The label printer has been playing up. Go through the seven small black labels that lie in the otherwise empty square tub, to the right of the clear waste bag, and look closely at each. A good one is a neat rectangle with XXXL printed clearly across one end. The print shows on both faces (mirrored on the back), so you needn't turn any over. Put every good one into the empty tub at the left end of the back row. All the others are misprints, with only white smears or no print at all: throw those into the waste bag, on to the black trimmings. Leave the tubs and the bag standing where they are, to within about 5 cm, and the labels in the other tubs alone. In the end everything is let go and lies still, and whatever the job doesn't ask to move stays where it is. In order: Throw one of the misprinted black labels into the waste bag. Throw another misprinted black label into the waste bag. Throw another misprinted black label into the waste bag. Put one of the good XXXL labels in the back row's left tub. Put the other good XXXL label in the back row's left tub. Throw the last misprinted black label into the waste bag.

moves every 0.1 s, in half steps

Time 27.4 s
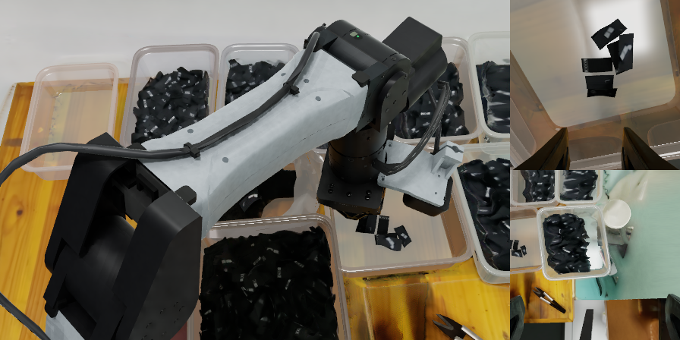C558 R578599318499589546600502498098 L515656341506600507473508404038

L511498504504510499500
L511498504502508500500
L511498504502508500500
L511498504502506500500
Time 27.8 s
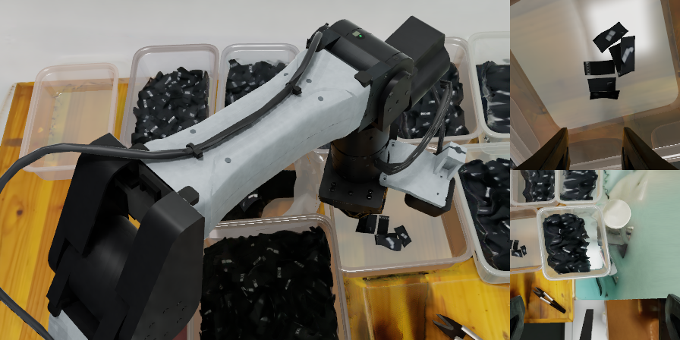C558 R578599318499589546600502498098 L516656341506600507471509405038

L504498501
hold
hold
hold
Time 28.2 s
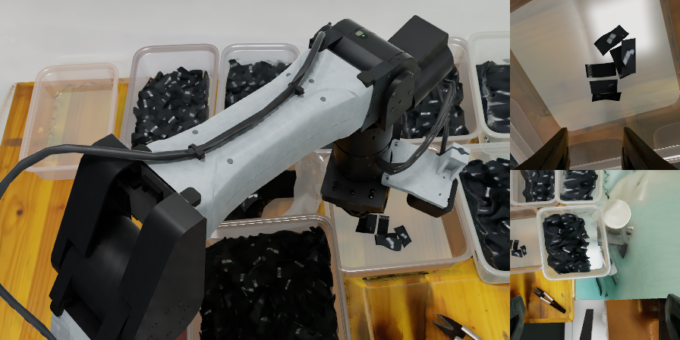C558 R578599318499589546600502498098 L517656341506600508469509405038

hold
hold
L499512496496494501500
L499522494494488503500
L499530492493488505500
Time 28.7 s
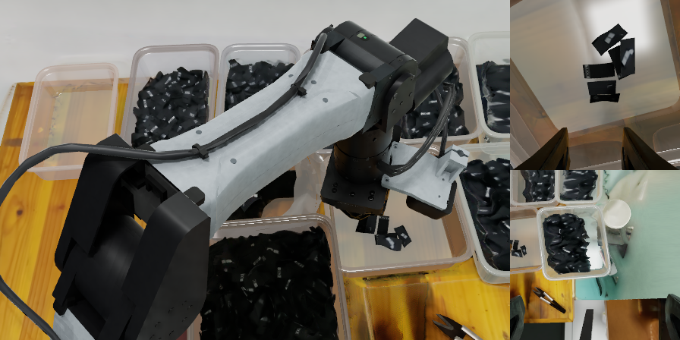C558 R578599318499589546600502498098 L517657341505600507469508405038

L499534490491488505500
L501532492493490505500
L501528494494492503500
L501516496496494503500
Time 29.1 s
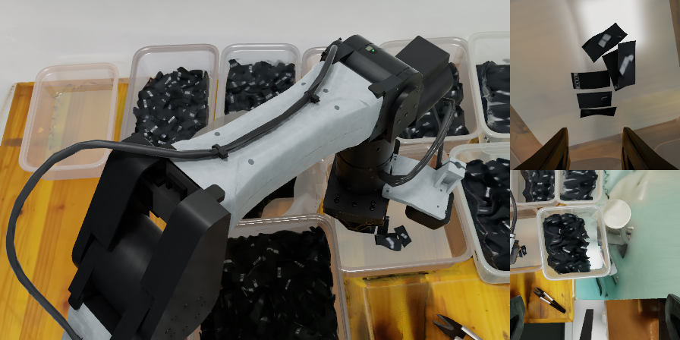C558 R578599318499589546600502498098 L516663340501600503471503404038

L501514496496494501500
L502516498496494501500
L502516498496494501500
L502518498496494501500
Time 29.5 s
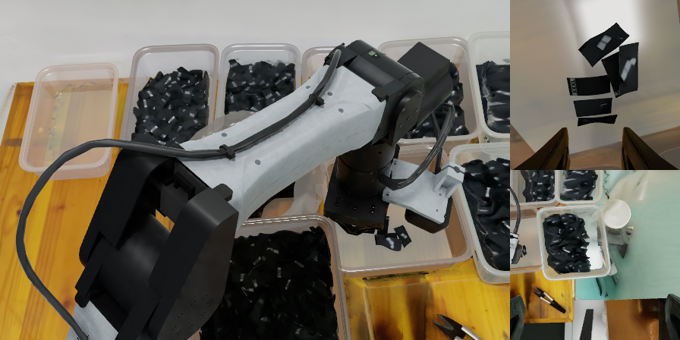C558 R578599318499589546600502498098 L516666340500600501471501404038

L504516497496494501500
L504514497498494500500
L504514497498494500500
L502510498498494500500
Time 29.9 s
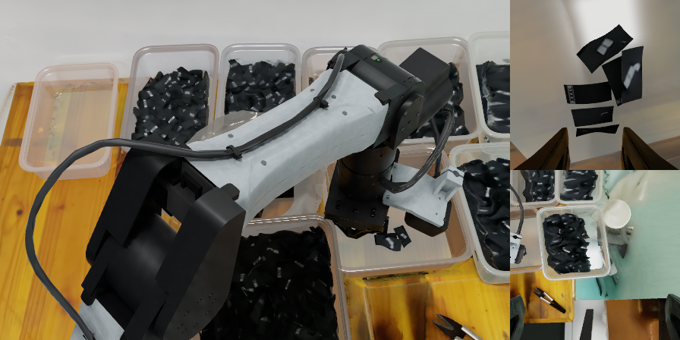C558 R578599318499589546600502498098 L516668340499600500471500404038

L502506498498494500500
L502504500498494500500
L502504498498494500500
L501504496498494500500
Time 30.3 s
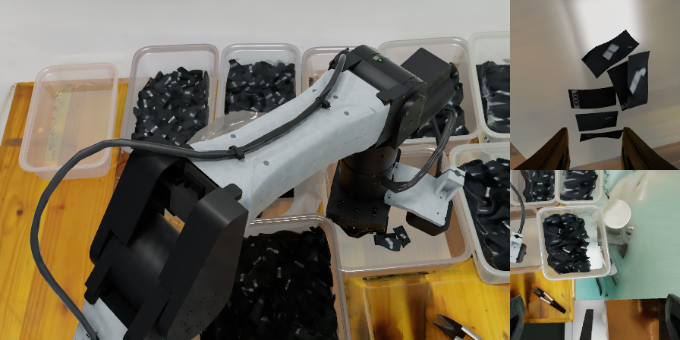C558 R578599318499589546600502498098 L517668340499600501471500404038

L499502494498494500500
L499504494498494500500
L497504494
L497502494
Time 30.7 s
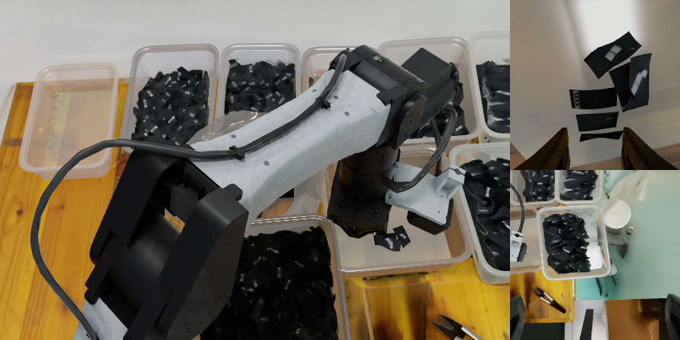C558 R578599318499589546600502498098 L517668340499600501474500404038

L497504496
L497504496
L497502496
L497502496
L497502496
L499502496
L499502496
L497502496498500500495
L497502496498500500495
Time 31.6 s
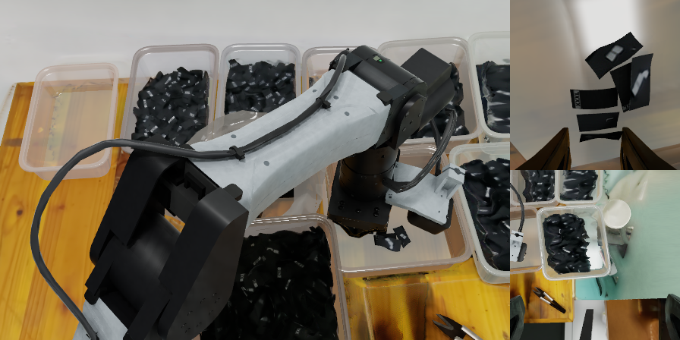C558 R578599318499589546600502498098 L517668340499600501474500403035

L497502496498500500490
L497502494498500500490
L497502494498500500490
L497502494498500500490
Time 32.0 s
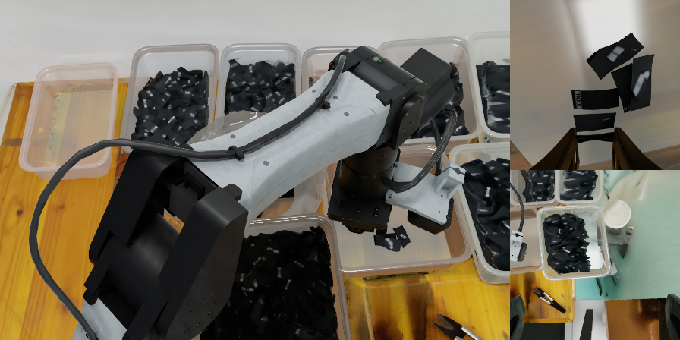C558 R578599318499589546600502498098 L517668340500600501474501403026

L497502494498500500495
L497502494498500500495
L497502494498500500495
L497502494496500501505
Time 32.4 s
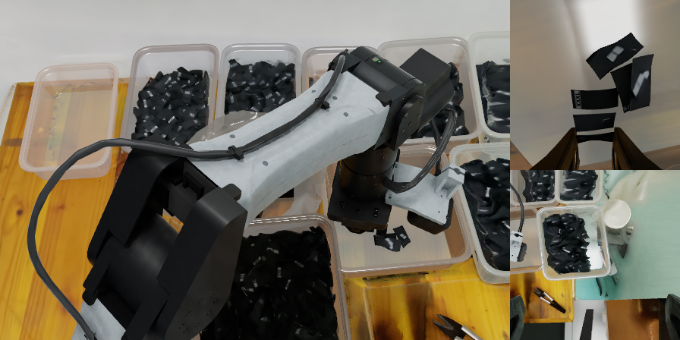C558 R578599318499589546600502498098 L517668340500600501474501403026

L497502494
L497502494
L497502494
L497502494
L497502494
L497502494
L500486498500500498500
L502468500503500495500
L505442503507500491500
L509418507512500486500
L505392507516500483500
L503368508521500479500
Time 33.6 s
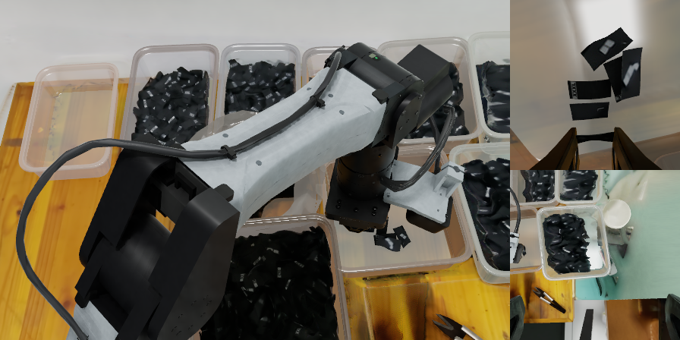C558 R578599318499589546600502498098 L516664340501600502474502403026

L497356509524500474500
L491356507526500474500
L478370515526498474500
L469382523528500474500
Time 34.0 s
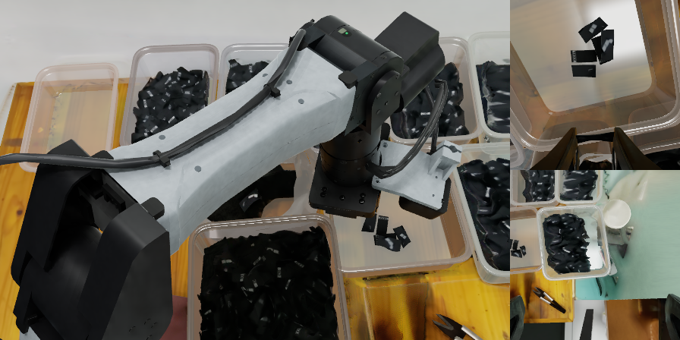C558 R578599318499589546600502498098 L512649336507599508475510404026

L452404533527500478500
L442416547529500479500
L437434554528502482500
L437448552528502484500
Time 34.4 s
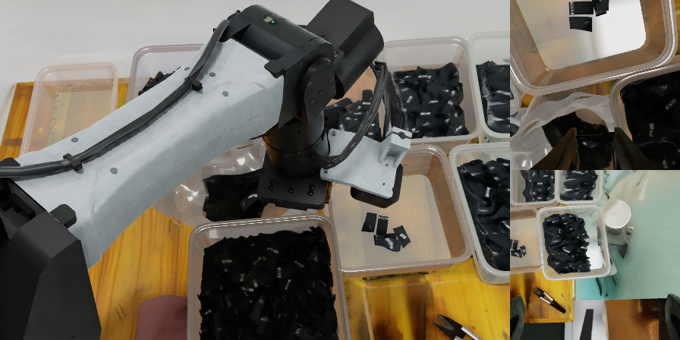C558 R578599318499589546600502498098 L501644337509599511478513403026

L437456552526504486500
L439460554528506488500
L443468555527506490500
L443476555523506493500
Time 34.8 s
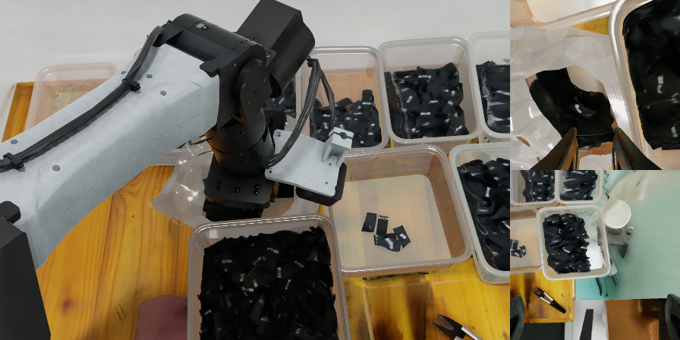C558 R578599318499589546600502498098 L488646339508599512479514403026

L451492554518506495500
L457506553512506498500
L473524547506508499500
L484544543500508502500
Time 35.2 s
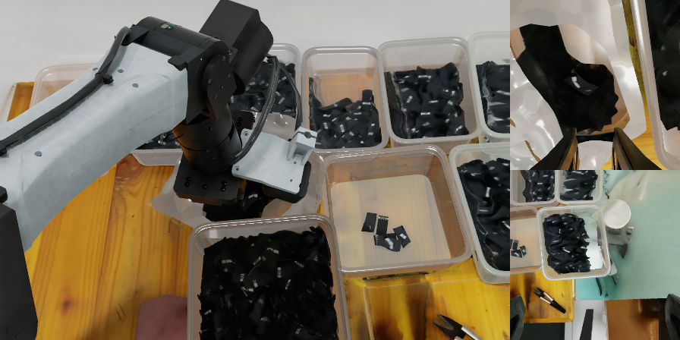C558 R578599318499589546600502498098 L478651342505599510479511403026

L495552537498506502500
L501546532498506502500
L503520534506504497500
L505504536509504495500
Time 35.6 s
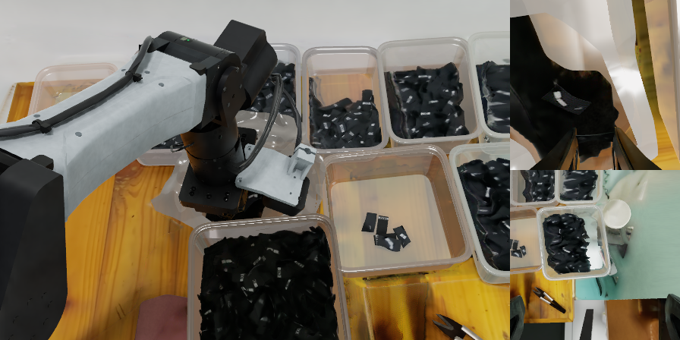C558 R578599318499589546600502498098 L478660342501600504478504403026

L505494536513504494514
L505494534513504494512
L505494534511502494507
L505492534511502494500
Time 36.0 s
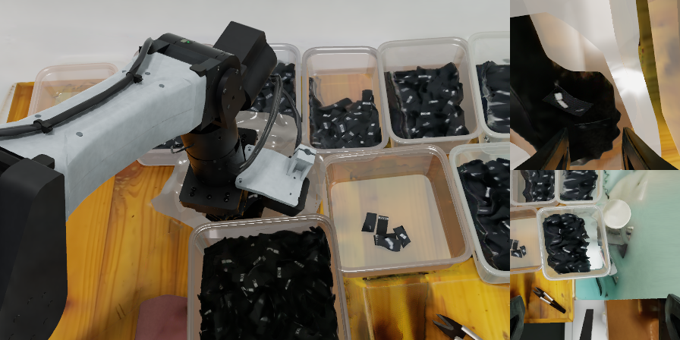C558 R578599318499589546600502498098 L478660343501600504478504403038

L505490534511502494500
L505490534511502494500
L508468529515502492500
L511446523519502489500
